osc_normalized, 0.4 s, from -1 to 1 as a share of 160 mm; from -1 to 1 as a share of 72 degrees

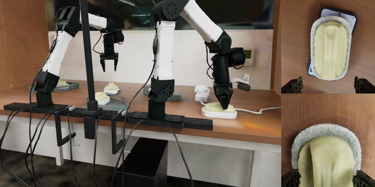R 161 -489 50, 0 -17 -99, -100 -3 0, 51. L 410 127 144, 16 6 -99, 35 -94 0, 51. Camera -749 -422 288, 93 29 -22, 30 -95 0

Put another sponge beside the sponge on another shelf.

[0.000, 0.000, 0.000, 0.000, 0.000, 0.000, 0.76, 0.000, 0.001, -0.011, 0.003, 0.004, -0.003, -0.19]
